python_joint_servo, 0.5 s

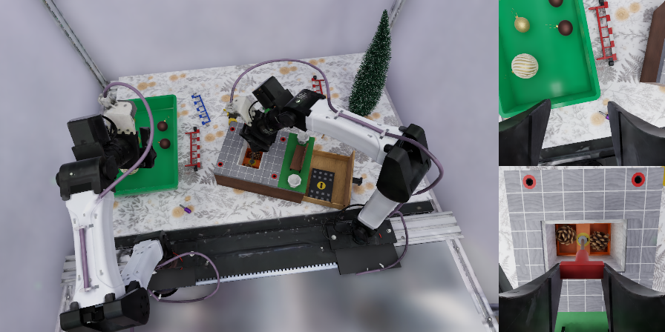R joints 41 96 83 -43 -16 -22, 279 -7 165, 22 56 -80, 93 -36 0, 42. L joints 6 51 65 -57 13 11, 233 303 250, 73 -14 -66, -18 -98 1, 63. Camera -167 44 881, 46 -3 -89, -11 -99 -2
right.servo_j([0.723, 1.671, 1.442, -0.752, -0.286, -0.384])
right.gripper.move(0.042)
left.servo_j([0.103, 0.895, 1.139, -0.999, 0.226, 0.187])
left.gripper.move(0.063)

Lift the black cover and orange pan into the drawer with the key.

right.servo_j([0.708, 1.636, 1.346, -0.591, -0.341, -0.388])
right.gripper.move(0.000)
left.gripper.move(0.064)
